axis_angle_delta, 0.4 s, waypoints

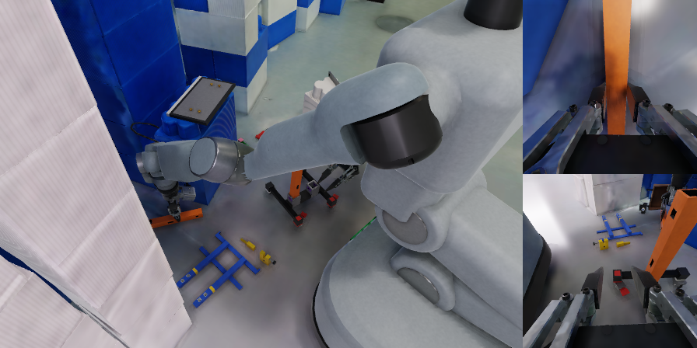R 227 -29 191, 14 86 -50, 99 -15 1, 38. L 552 342 17, 0 0 -100, -90 44 0, 24. Camera -143 566 1000, 50 -44 -75, -66 -75 0

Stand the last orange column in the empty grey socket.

right position: 2.0 -3.5 1.8; rotation: 0.17 -0.55 -0.82 2.1; gripper: 3.8
left position: -0.4 -0.4 2.8; rotation: -0.66 -0.31 0.68 1.2; gripper: 0.0
